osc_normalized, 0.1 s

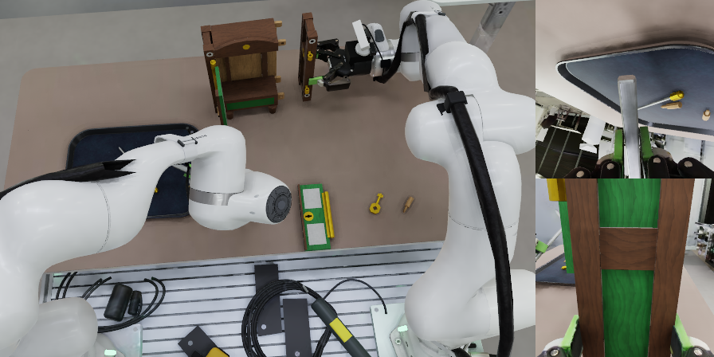R 628 -171 121, -8 100 0, 100 8 1, 73. L 368 120 106, 55 54 -64, -82 48 -31, 12. Camera -163 -29 1156, 43 -2 -90, -8 -100 -1

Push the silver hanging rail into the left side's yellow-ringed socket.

[0.000, 0.000, 0.000, 0.000, 0.000, 0.000, 0.22, 0.004, -0.036, -0.003, 0.002, -0.029, 0.011, 0.99]
